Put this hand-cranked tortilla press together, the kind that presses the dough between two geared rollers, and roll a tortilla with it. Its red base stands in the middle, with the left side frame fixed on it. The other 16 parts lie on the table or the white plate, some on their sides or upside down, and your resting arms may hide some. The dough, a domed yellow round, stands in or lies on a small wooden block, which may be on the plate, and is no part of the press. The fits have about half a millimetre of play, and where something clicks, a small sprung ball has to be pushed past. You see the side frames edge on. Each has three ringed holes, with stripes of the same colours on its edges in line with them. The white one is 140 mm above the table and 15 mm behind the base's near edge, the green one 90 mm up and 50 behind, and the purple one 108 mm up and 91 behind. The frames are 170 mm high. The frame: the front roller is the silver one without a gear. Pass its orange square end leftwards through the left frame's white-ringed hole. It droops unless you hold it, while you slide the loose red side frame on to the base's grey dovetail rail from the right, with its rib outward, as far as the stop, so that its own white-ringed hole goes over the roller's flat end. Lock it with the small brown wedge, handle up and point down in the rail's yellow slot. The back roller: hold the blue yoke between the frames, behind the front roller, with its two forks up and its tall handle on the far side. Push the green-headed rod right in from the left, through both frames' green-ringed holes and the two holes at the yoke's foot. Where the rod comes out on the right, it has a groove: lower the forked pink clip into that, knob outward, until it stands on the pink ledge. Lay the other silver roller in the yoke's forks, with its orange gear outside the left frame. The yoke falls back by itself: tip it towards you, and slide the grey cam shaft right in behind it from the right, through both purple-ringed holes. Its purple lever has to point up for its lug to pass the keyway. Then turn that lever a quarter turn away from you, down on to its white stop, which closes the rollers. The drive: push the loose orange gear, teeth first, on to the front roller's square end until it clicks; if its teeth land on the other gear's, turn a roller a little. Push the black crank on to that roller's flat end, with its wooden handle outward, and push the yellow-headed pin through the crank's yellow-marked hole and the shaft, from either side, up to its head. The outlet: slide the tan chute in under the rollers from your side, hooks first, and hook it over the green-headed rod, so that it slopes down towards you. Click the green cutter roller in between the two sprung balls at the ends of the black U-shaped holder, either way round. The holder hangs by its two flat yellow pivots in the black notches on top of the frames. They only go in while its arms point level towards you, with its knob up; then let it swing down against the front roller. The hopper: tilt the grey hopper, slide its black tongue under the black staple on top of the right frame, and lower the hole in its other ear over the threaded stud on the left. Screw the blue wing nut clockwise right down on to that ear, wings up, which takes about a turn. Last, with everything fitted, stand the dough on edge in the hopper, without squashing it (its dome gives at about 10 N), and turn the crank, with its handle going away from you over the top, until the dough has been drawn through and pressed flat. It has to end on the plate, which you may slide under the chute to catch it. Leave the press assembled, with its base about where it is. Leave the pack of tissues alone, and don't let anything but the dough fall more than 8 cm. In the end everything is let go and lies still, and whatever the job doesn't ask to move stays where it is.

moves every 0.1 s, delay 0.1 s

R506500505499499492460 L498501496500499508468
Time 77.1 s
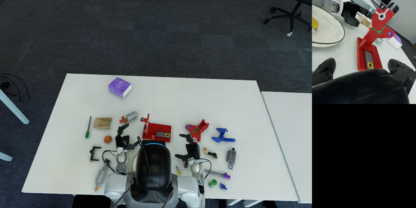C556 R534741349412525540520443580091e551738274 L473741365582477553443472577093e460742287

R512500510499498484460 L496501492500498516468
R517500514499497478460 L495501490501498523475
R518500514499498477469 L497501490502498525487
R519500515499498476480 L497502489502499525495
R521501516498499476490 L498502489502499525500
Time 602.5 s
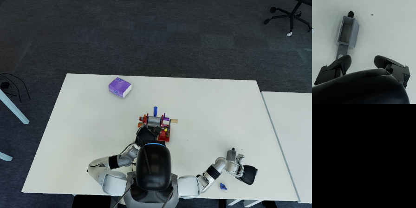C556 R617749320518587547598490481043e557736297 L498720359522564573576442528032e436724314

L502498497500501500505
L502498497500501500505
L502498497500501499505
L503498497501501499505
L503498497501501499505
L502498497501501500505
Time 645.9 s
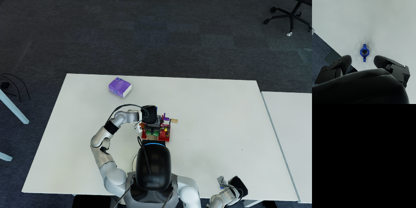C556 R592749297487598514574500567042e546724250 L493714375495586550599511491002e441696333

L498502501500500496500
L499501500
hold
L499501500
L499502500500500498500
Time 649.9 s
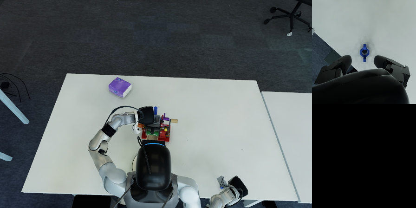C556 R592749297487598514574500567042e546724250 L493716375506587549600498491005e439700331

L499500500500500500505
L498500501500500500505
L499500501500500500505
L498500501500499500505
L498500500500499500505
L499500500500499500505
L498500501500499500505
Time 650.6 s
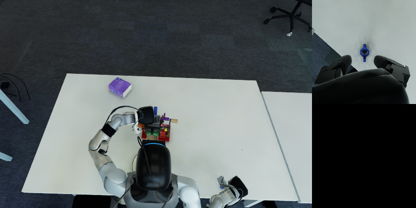C556 R592749297487598514574500567042e546724250 L493716375506587549600498490006e439700331

L498500500500500500505
L498500500500500500505
L498500501500500500505
L500485494501496494505
L502470487502493489505
L505462486505492483505
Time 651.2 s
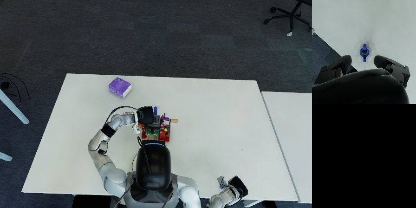C556 R592749297487598514574500567042e546724250 L492714374507586550600495495006e437701329

L504461492508492481500
L493470496509492482500
L483473497511492482500
L473477493512493483500
L467478489514493484500
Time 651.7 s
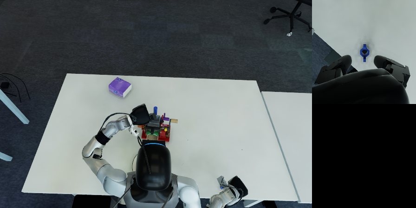C556 R592749297487598514574500567042e546724250 L488704371521577560595470505006e430703322

L477483491511496490500
L481482490511497491500
L482485490509497491500
L478488490508496491500
L484487491508498493500
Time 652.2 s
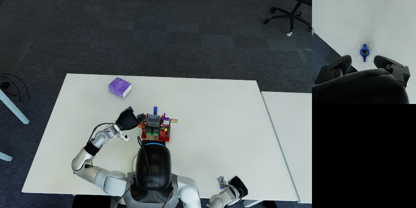C556 R592749297487598514574500567042e546724250 L476700367527566571589455508007e422705310

L487487492508498493500
L490489493506498494500
L492491494505498495500
L493492495505498496500
L493493495504499496500
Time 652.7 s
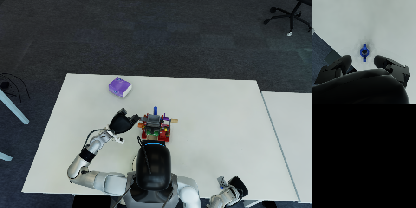C556 R592749297487598514574500567042e546724250 L473697364529559575585448508007e420706304

L493494495504499496500
L492494495504498496500
L495496496503499497500
L497496498
L499498499
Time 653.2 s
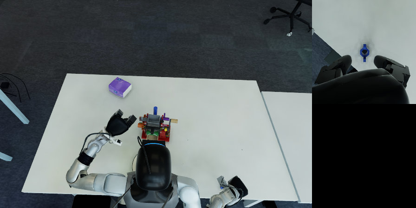C556 R592749297487598514574500567042e546724250 L470695363531554578582443507007e420707301

hold
hold
hold
R499511502 L508508504496503507500
R498522505 L517515509493506514500
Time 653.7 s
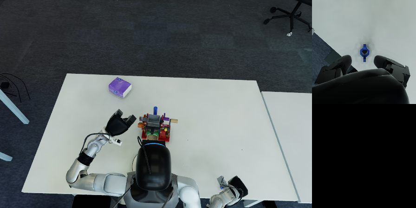C556 R592749298487598514574500567042e545725251 L471695363531554578583444506007e420706303

R497525505 L523524513488507519500
R498521503 L523532513485507520500
R499516502 L523534514485507520500
R499514502 L523535513485508521500
R499509502 L522533513485507521500
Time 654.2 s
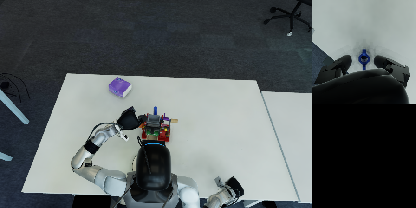C556 R591758299486598515575500567042e544727252 L483702368525571566595468499007e426702316

R499505501 L521531513486507521500
R499501501 L521531513486507522500
L521528514487508521500
L510507502492504514500
L500488490495501508500
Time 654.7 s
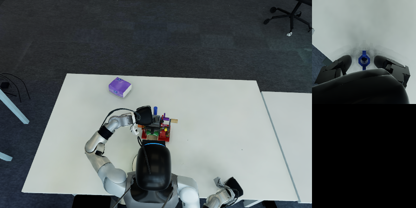C556 R591759299486598514575501567042e543727253 L493712373507586551600497491007e435698328

L495473483503502505540
L496469484510505505540
L487468492516506507540
L479467498518505508531
L483476502514504506523
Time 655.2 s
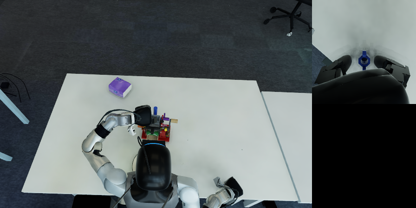C556 R591759299487598514574501567042e543728253 L487700369502578562599508487041e433692327

L479483508513502504516
L474486514514500503511
L467485518516499503508
L469497521514496502507
L471509524512493500506
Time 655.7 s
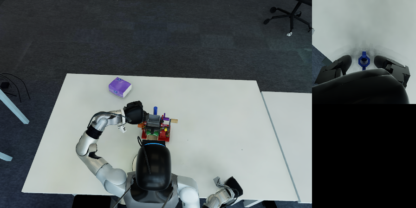C556 R591759299487598514574500567042e543728253 L475697375498564577598516490051e429691323

L472514527512491498506
L482506519510494498505
L484510513508490496505
L483519510506485494505
L487515507505487495505
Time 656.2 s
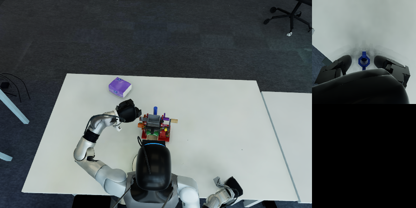C556 R591759299487598514574500567042e543728253 L466707381489560580599512505052e426696319

L489505500505486494505
L489504493502483493505
L486505485498480492505
L488495482498480491505
L487488480497480491505e493503484
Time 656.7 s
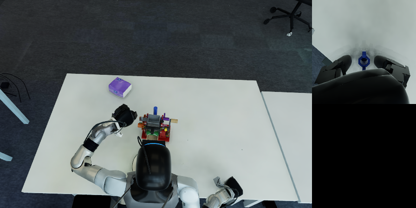C556 R591759299487598514574500567042e543728253 L460712378472562574595506531052e423702312

L488488481496481491505e495502487
L491488487498486493505
L492489490498488494505
L492491492497489495505
L492492492496489496505
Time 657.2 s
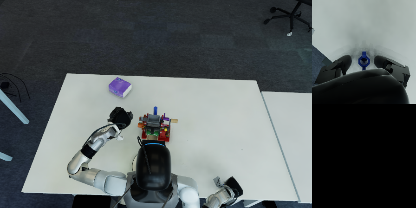C556 R591759299487598514574500567042e543728253 L455709371462570561585500553052e421702308

L493494493496491497505
L492496494496490496500
L492496496496489496500
L491497496496489496500
L492497497496490496500
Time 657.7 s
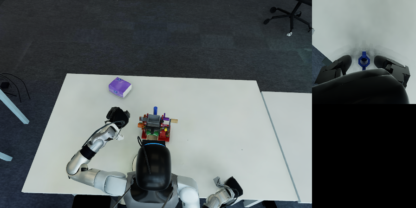C556 R591759299487598514574500567042e543728253 L452707369457575551577500564053e420701307

L495498498497494497500
L497497500499497499500
L499498500
L499498500
L499498500
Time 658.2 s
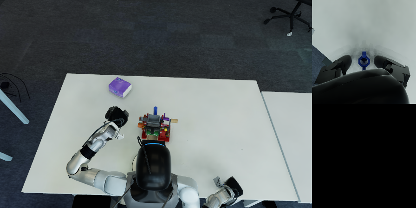C556 R591759299487598514574500567042e543728253 L451707368457577547574500567053e421701308

hold
L499498501
hold
hold
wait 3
R500500500500500500460
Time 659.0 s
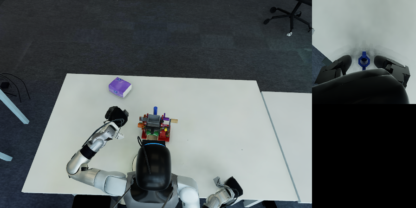C556 R591759299487598514574500567042e543728253 L452707369457577548574500567053e421701308

R500501500500500500460
R500501500500500500468
R500500500500500500485
R501500500500500500485
R501500500500500500485
R500495500
R500490500
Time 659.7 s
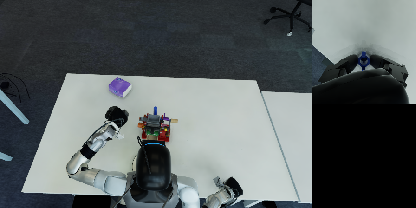C556 R591759299486598514574501567020e544727252 L451707369457577548574500567053e421701308

R501480500
R502473500
R501468500
R500466500
R500477500
